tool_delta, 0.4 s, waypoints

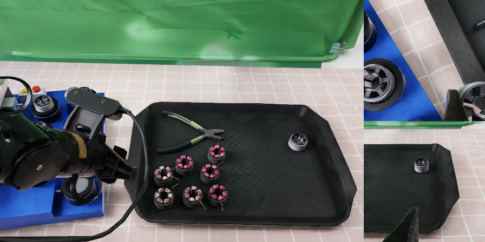R 322 383 158, -2 31 95, 100 0 2, 100. L -109 421 301, 22 82 53, 92 1 -39, 35. Camera 521, 2 73 68, 100 -2 0

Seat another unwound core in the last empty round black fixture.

R500500500500500500500 L455452485505503492489
